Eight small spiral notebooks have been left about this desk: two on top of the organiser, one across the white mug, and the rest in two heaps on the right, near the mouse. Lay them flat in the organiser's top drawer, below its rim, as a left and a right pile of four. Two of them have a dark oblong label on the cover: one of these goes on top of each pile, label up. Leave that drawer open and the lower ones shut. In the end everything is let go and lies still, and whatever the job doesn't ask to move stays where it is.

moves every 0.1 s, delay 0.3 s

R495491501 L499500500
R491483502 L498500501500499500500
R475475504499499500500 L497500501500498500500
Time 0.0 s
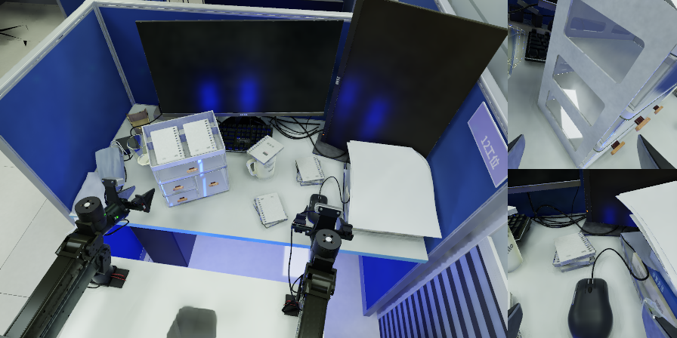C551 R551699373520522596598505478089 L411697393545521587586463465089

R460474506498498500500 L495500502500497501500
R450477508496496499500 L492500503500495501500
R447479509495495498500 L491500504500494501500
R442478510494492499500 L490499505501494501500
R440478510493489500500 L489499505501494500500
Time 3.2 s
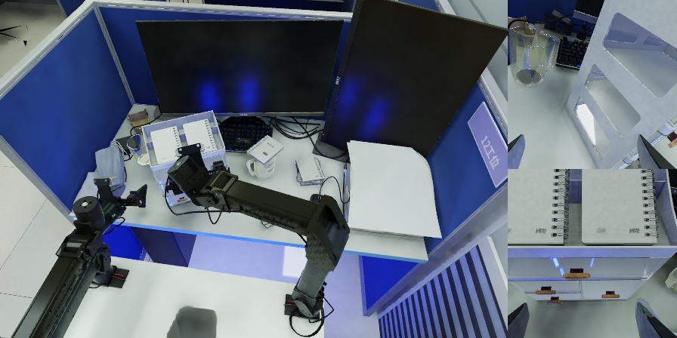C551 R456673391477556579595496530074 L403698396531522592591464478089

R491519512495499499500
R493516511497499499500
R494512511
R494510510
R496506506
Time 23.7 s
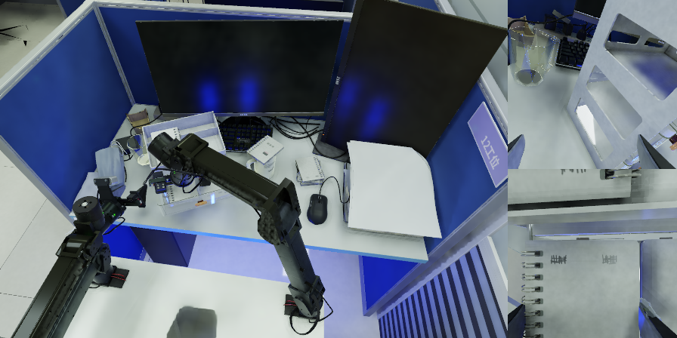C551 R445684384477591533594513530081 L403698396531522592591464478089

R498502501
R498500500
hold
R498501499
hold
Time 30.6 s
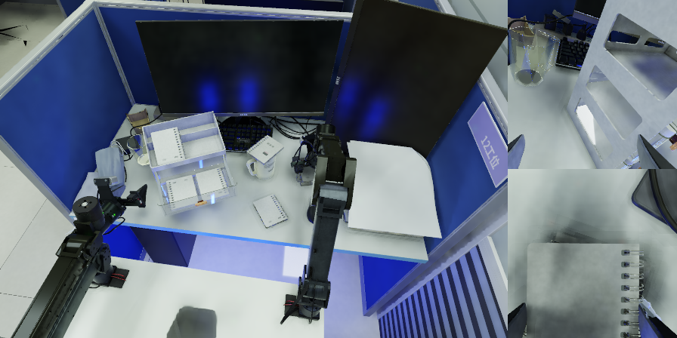C551 R551722432494591541599499517081 L403698396531522592591464478089

R493466484
R487453474501499499490
R478449462501498499490
R473452454500498498490
R468453453500497498490
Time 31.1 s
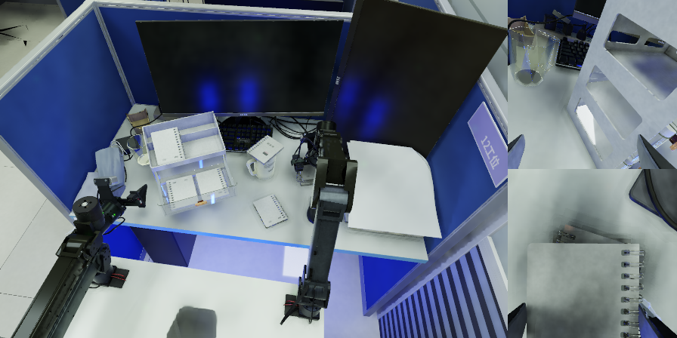C551 R550715429494592540599499516081 L403698396531522592591464478089

R465453456500497497490
R460456460500497497490
R457457462500497497490
R451458469500497497490
R448460473500497496490
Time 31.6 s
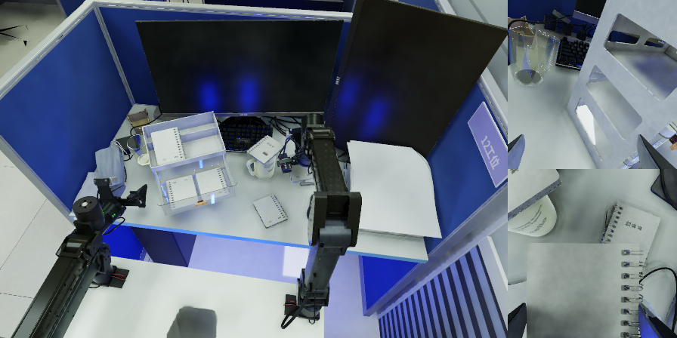C551 R534690409496591542597495522081 L403698396531522592591464478089

R443468478500498496490
R441474482500499496490
R437482487500499497490
R436486490500500497490
R436492492500501497490
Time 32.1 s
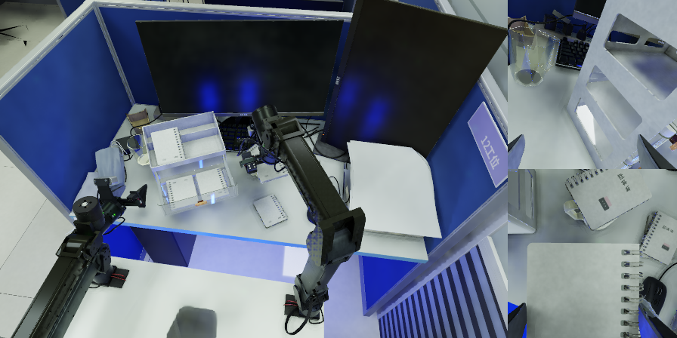C551 R506671396496590543595490530081 L403698396531522592591464478089

R438498493500502497490
R452502493500503498490
R465504493501503499490
R486500497501503499490
R498498500
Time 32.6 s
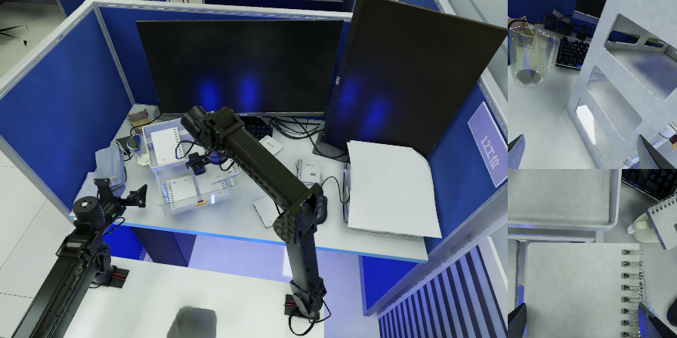C551 R470668392497591542593487534081 L403698396531522592591464478089

R504497501
R503498501
R503498502
R503498502
R502498501
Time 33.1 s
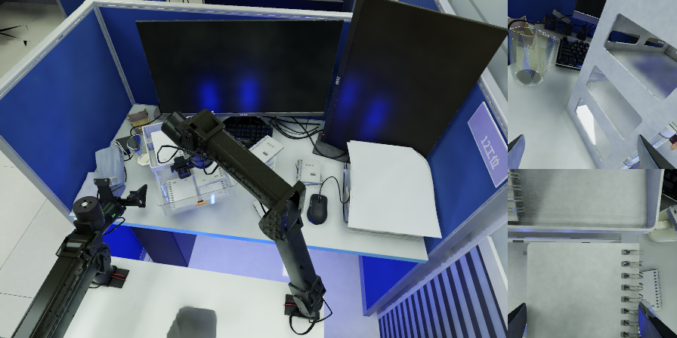C551 R465668390498591542594487532081 L403698396531522592591464478089

hold
hold
hold
hold
R499507503500499500490
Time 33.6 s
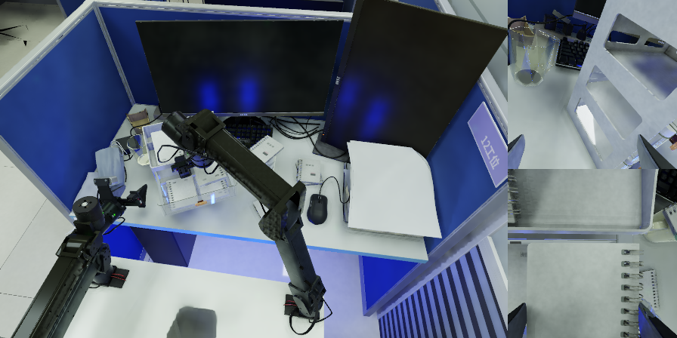C551 R466668391499590543594486531081 L403698396531522592591464478089

R498515507
R498523506
R497526503
R496524501501498502490
R496522502501498503490
R497518502501499503490
R496515501
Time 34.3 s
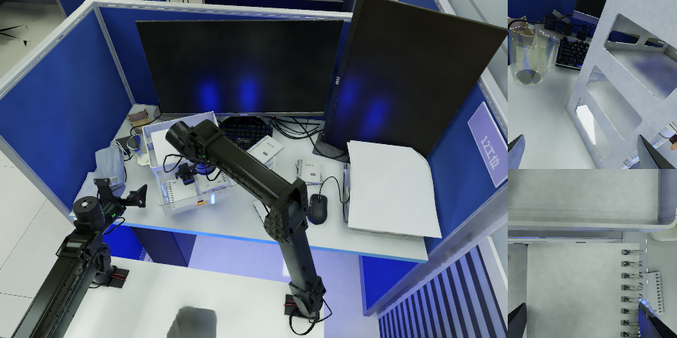C551 R467679392501591542593484532081 L403698396531522592591464478089

R496508500
R496501500
R497500499
R497500499
R497500499
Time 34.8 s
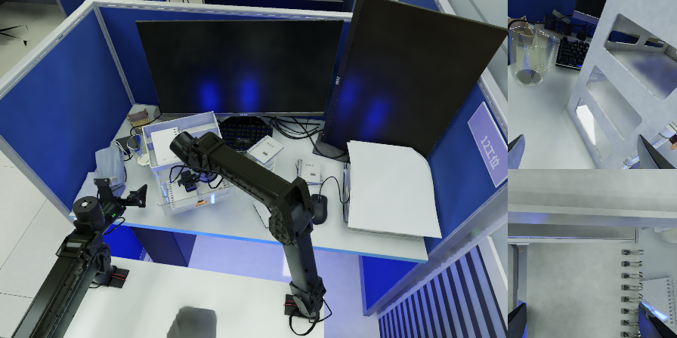C551 R467686392500590543594485532081 L403698396531522592591464478089

R497501499
R498501499
R498500499
hold
hold
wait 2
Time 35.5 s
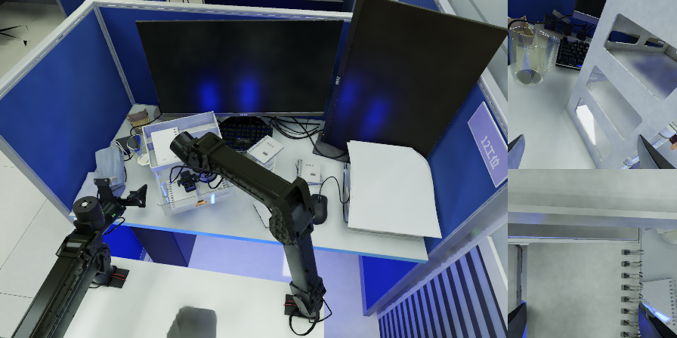C551 R466686392498590543593486533081 L403698396531522592591464478089

R501500501501500499514
R501500501501500499508
R501500501500500499506
hold
hold
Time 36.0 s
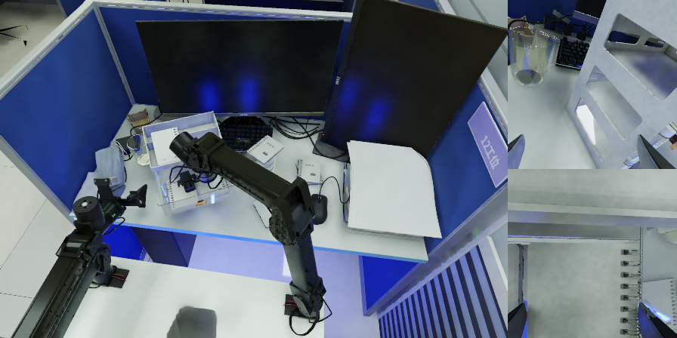C551 R466686392498590543593486533085 L403698396531522592591464478089

hold
R501488500
R501475500
R502468499
R503469498
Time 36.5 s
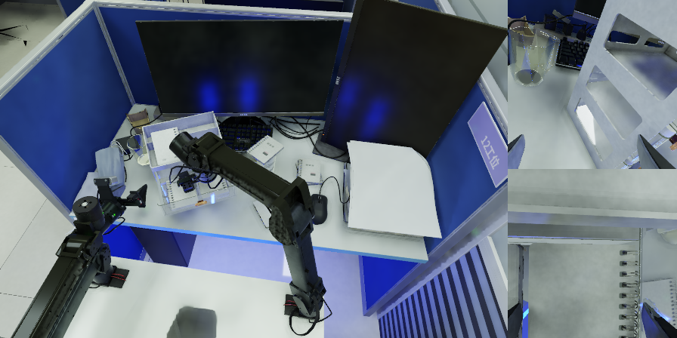C551 R466685392499590543593486533088 L403698396531522592591464478089

R511476490
R519482483
R534487471499499500500
R546490462500499502500
R547500466500498504500
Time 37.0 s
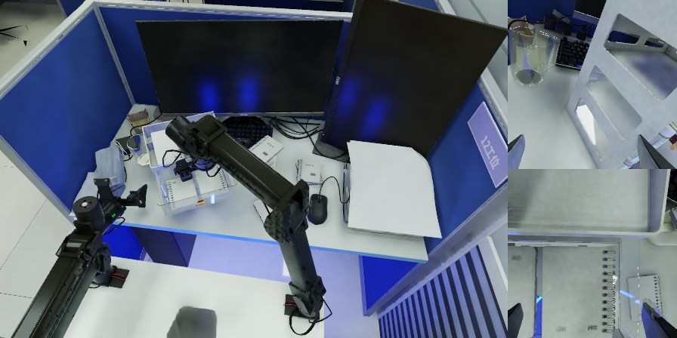C551 R467672391499590543593486533088 L403698396531522592591464478089

R543511473499497505500
R536526485499497505500
R531533493499496505500
R527545505499495506500
R524553513499495506500
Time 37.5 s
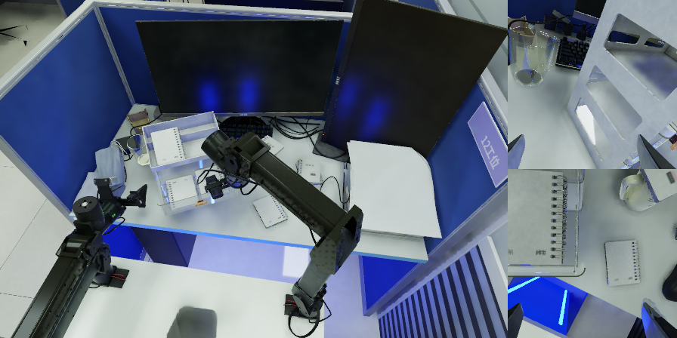C551 R490672376496591542593488534088 L403698396531522592591464478089

R521557520500494506500
R519556523501494506500
R519554524502495505500
R518553524502495504500
R511543520503496504500
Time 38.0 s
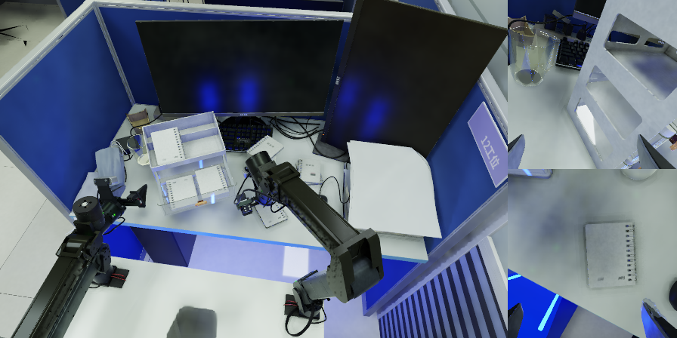C551 R508701379489592537593496537088 L403698396531522592591464478089

R504532516503497503500
R498515511503497503500
R497504505502498502500
R496499502
R497500500
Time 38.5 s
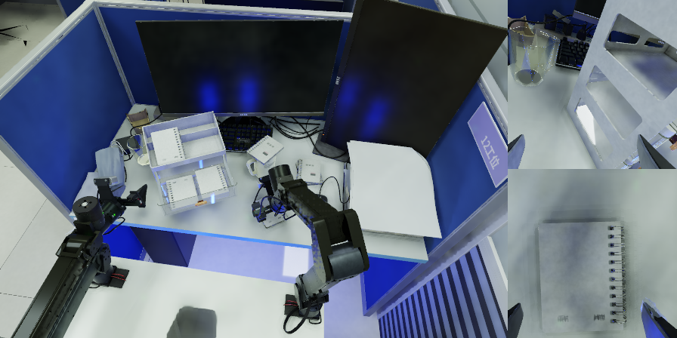C551 R515720387487592538592497540088 L403698396531522592591464478089

R497500500
R497500500
R497500500
hold
hold
hold
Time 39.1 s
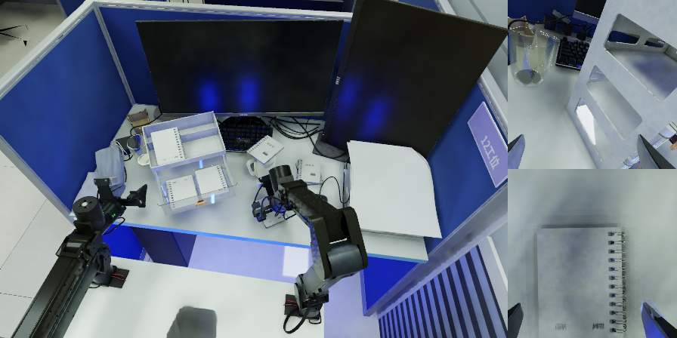C551 R514720387485591539591498541088 L403698396531522592591464478089

hold
R497505505
R494511509
R494512510500499500500
R496510509
R498508506
R499507503
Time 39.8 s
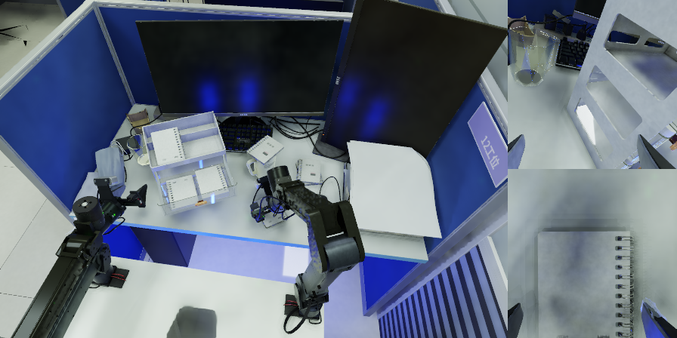C551 R513724388485592537591498542088 L403698396531522592591464478089

R500508501
R500508501
R500505501
hold
R500500501500500500483
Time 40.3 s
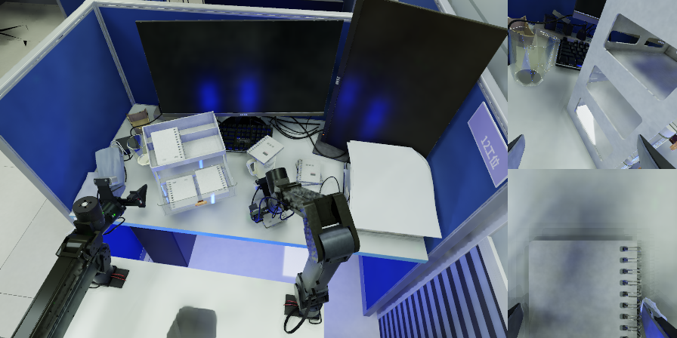C551 R512728390484591538591498542088 L403698396531522592591464478089

R500500500500500500483
R500500500500500500490
R500500500500500500491
R500500500500500500491
R500487500
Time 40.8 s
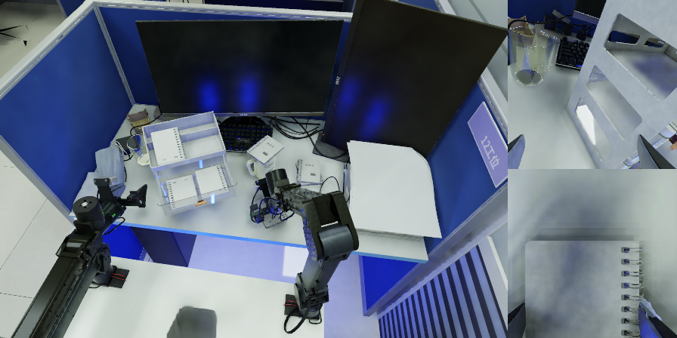C551 R512729390484591538591498542081 L403698396531522592591464478089

R501475500
R502453500
R503439499500501501490
R501433497499501502490
R500434495497502502490
R494435494496503502490
R489434494496503502490
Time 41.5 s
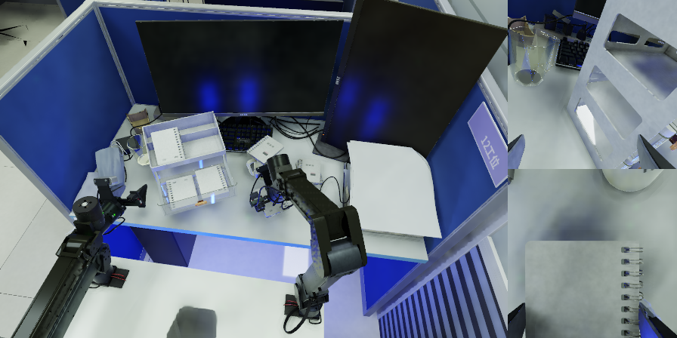C551 R512706392483590540591499542081 L403698396531522592591464478089

R479442494496504502490
R472451493496504502490
R460463492496505502490
R452469493497506502490
R444480492497506502490
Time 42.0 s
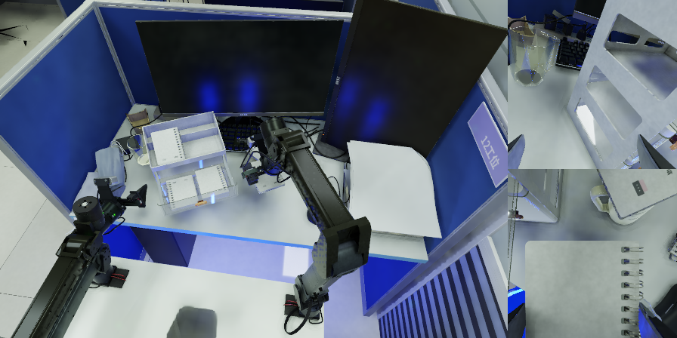C551 R505677392480590539592503540081 L403698396531522592591464478089

R440487492498506502490
R438495491498506502490
R437499491499506501490
R439502491500505500490
R441503491500504500490
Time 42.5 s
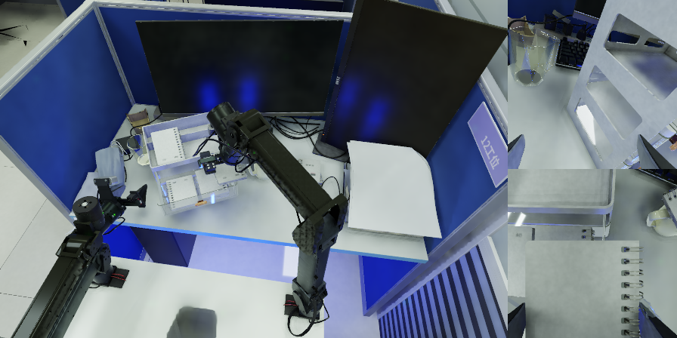C551 R476665389477591536593509536081 L403698396531522592591464478089

R455504493500504500490
R468504495501504499490
R487501499501503499490
R499499501501502499490
R505497503
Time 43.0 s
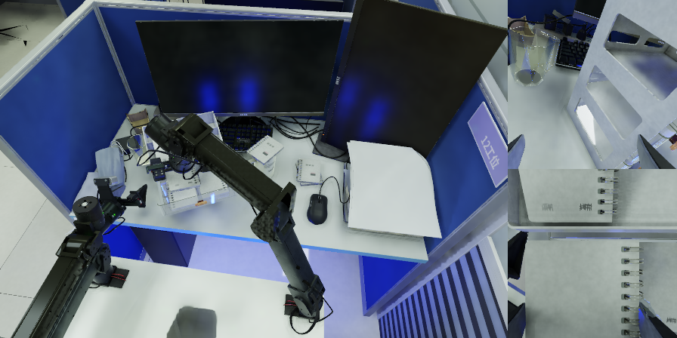C551 R446668384477591535593511534081 L403698396531522592591464478089

R504497503
R503498502
R503498502
R503498502
R502498501
R501498501
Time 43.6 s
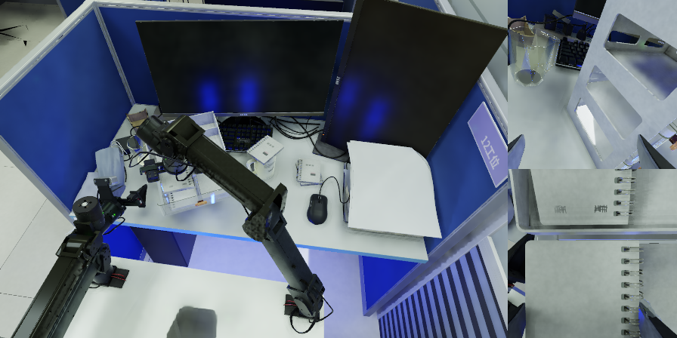C551 R444668384478591535594510532081 L403698396531522592591464478089

hold
hold
hold
hold
R499509501
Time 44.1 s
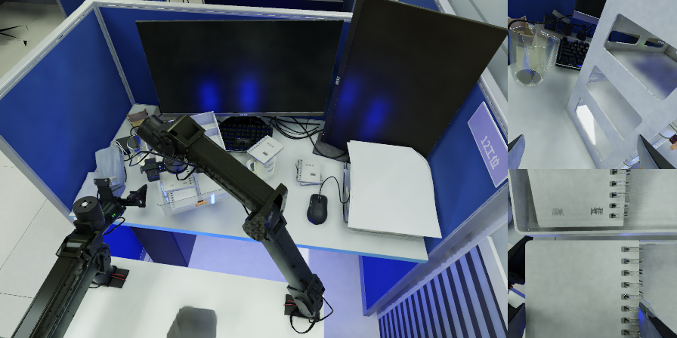C551 R444668384478591536594510532081 L403698396531522592591464478089

R499517502499500499490
R497523503
R497525502
R496523502501499503490
R495520502501499503490
R496517502501500503490
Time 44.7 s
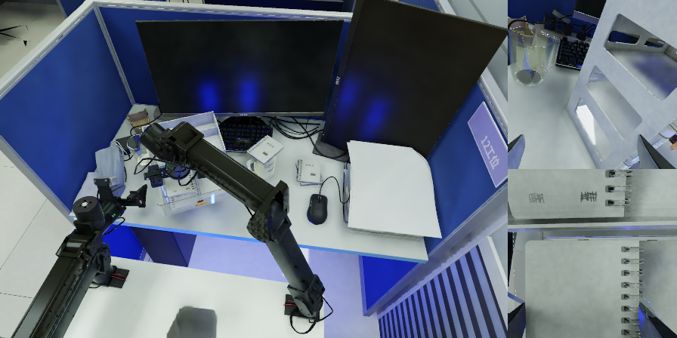C551 R445678384482592534595507531081 L403698396531522592591464478089

R496515500
R496507501
R496500501
R497499500
R498499499
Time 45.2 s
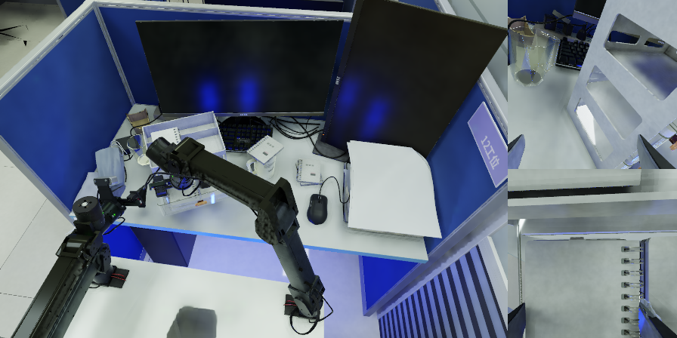C551 R445687384481592535595508531081 L403698396531522592591464478089

R498498499
R498499499
R499499499
hold
hold
hold
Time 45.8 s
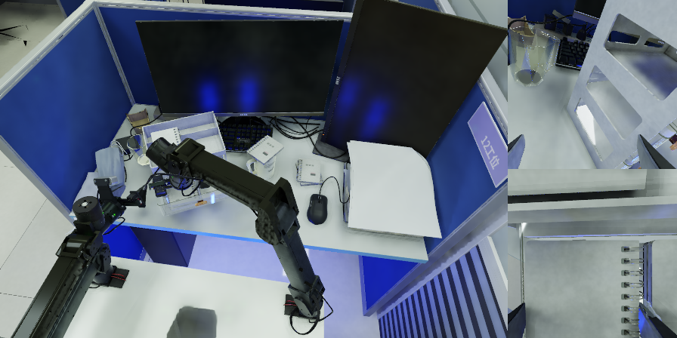C551 R445687385480591535595509531081 L403698396531522592591464478089

hold
R500500500500500500514
R500500500500500500508
R500500500500500500506
hold
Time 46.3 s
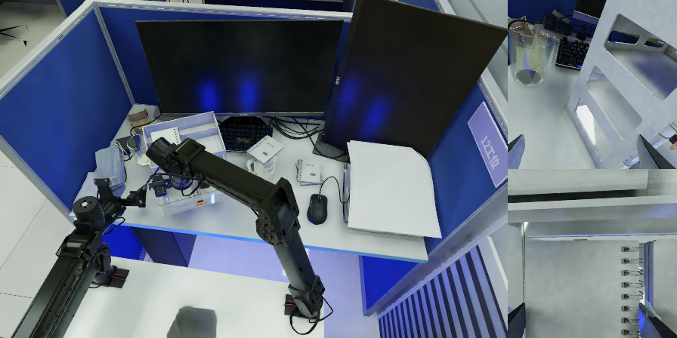C551 R444687385479591535595510531082 L403698396531522592591464478089

hold
hold
R500487500
R500474500
R501468500
R502471499
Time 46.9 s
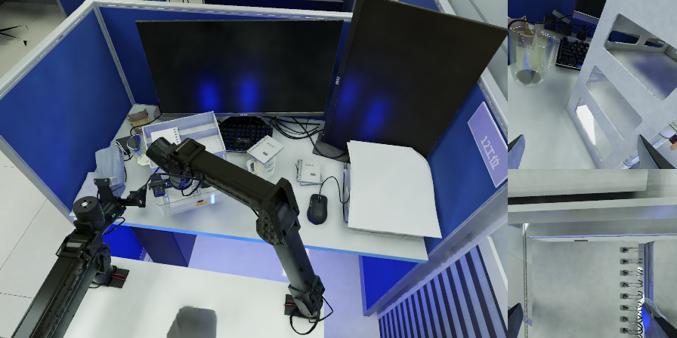C551 R444684385478591535594510531088 L403698396531522592591464478089

R500479506504499497500
R497484513509499498500
R492486524520500499500
R489485530528500500500
R486484533530500502500
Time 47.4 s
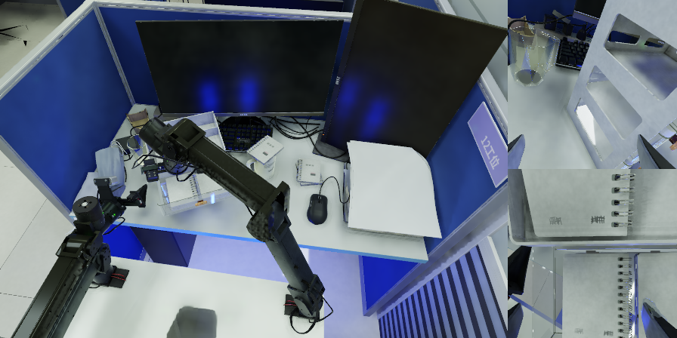C551 R443670387476589539594511532088 L403698396531522592591464478089

R486481534529501503500
R487486533521501502500
R487490532513500501500
R492496521506500501500
R497500509
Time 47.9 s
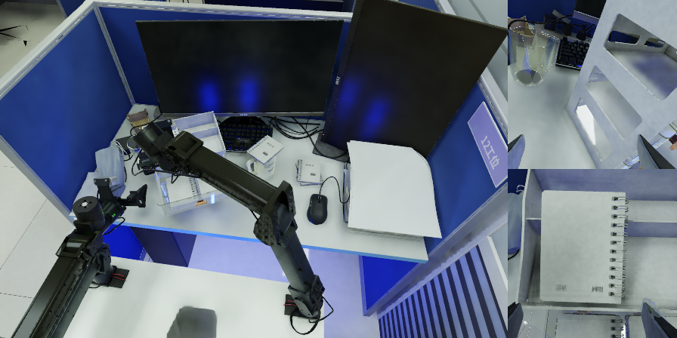C551 R438665400476568569594498534088 L403698396531522592591464478089

R498499502
R498500502
R498500501
R498500501
R499500501
hold
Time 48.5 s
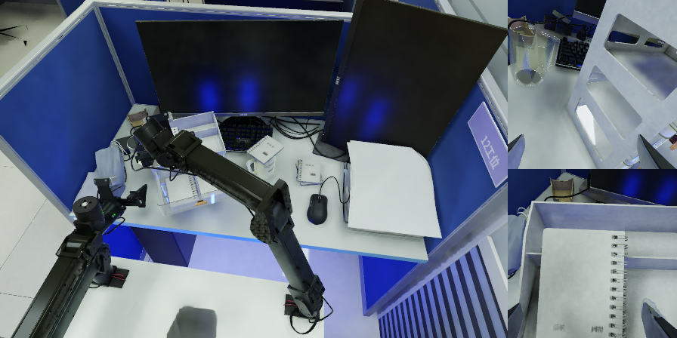C551 R436663406475562574594497534088 L403698396531522592591464478089

hold
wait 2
R497502507501502501500
R494503513502503501500
R494507514502504502500
R497509512502503502500
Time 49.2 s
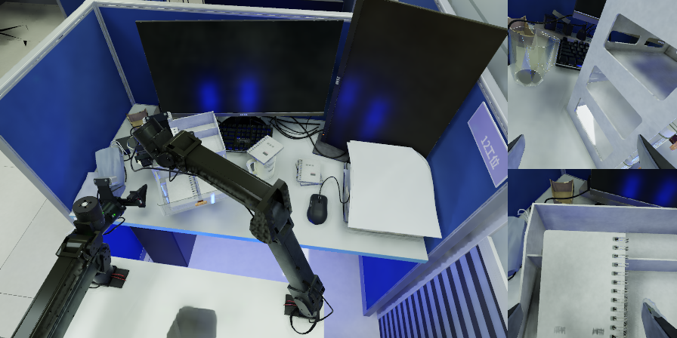C551 R435663407475561575594497534088 L403698396531522592591464478089

R498508509502502502500
R499508506
R500508504
R500508504
R501506503
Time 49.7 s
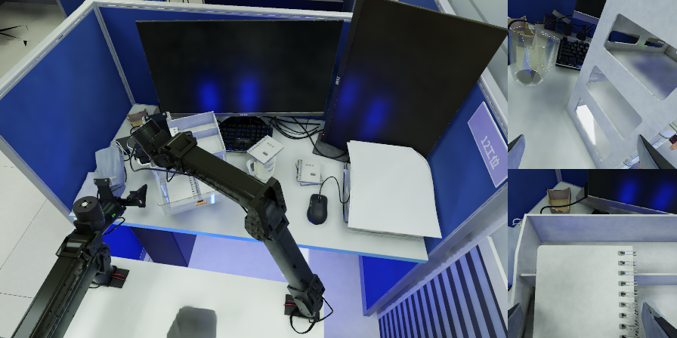C551 R433667412477558578595498530088 L403698396531522592591464478089

R501503502
R501502500499500499483
R500501500499500499483
R501502500499500499490
R501502500499500500491
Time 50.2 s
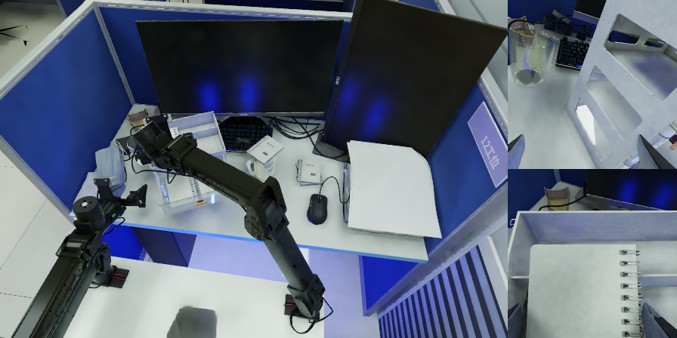C551 R433669413477558578595498530085 L403698396531522592591464478089

R501502500499500500491
R501491500
R500480501
R502476500
R504479497
R517491488496500498490
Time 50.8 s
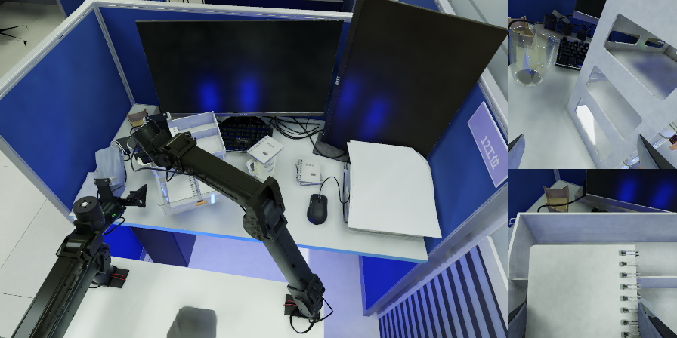C551 R433666413477559578595497530081 L403698396531522592591464478089

R529498480493500496490
R544504471485500492490
R551507466478501490490
R555516464476501488490
R555520463478501489490
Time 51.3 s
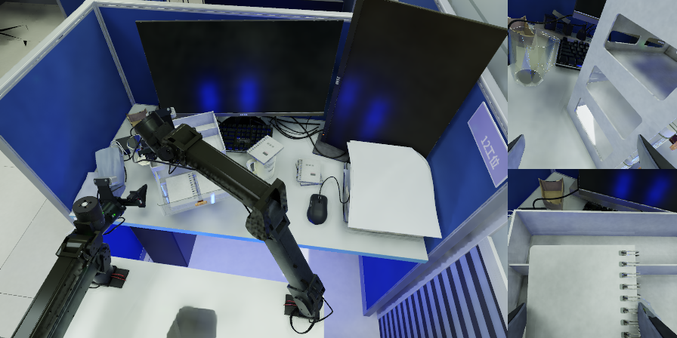C551 R440662408480565573595495530081 L403698396531522592591464478089

R543514470487500494490
R532508477494500498490
R514502489
R503498497
R498498500
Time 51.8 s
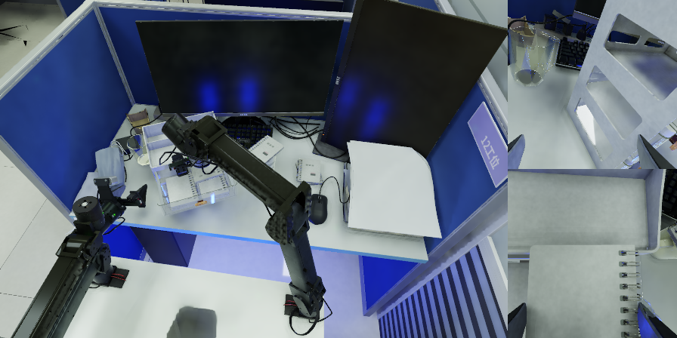C551 R466669392494586550594489531081 L403698396531522592591464478089

R499498500
R499498500
R499498500
R500498500
hold
hold
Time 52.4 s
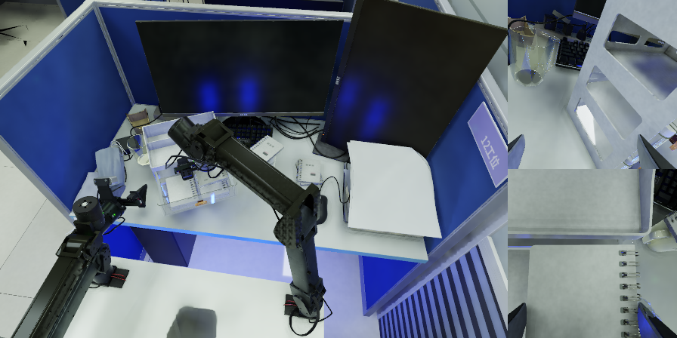C551 R466669391493586550594490531081 L403698396531522592591464478089

hold
hold
R498506503
R497511506
R498519504
R498524502
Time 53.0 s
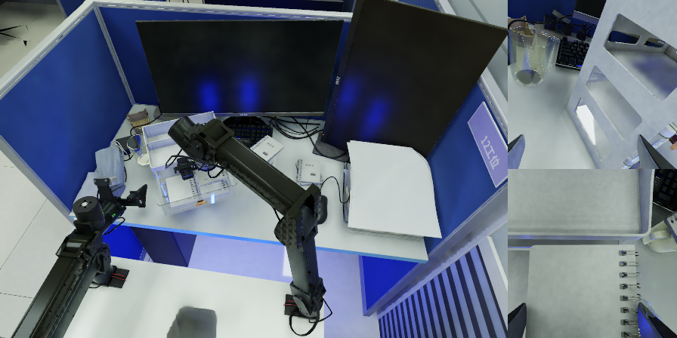C551 R466669392492586550595490531081 L403698396531522592591464478089

R498523501
R498519502
R498516501
R499514501
R499507501
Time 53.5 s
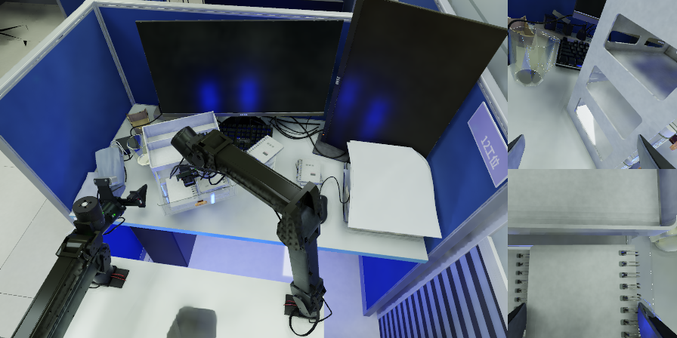C551 R466679392493587549594490531081 L403698396531522592591464478089

R499502501
hold
hold
hold
hold
